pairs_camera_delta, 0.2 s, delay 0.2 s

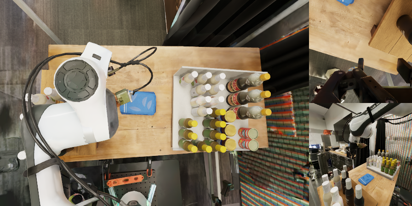R -209 -89 609, -23 -14 96, -90 40 -15, 52. Camera 912, 14 -9 -99

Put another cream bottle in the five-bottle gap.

position x=-158 y=+42 z=-40 rotation rx=+1.4 ry=-1.2 rz=-8.7 grip=-1
